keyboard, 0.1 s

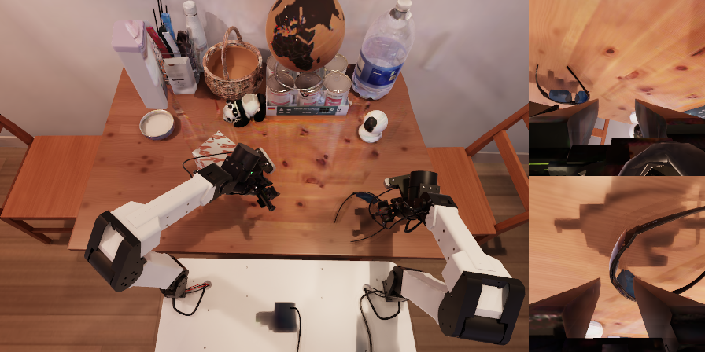R 363 871 357, -7 93 36, -98 1 -21, 35. L 17 794 388, 59 77 24, -48 10 87, 38. Camera 942, -1 88 48, 100 1 0

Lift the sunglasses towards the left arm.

R> d1 s5 i2 e2 j1 L> x1
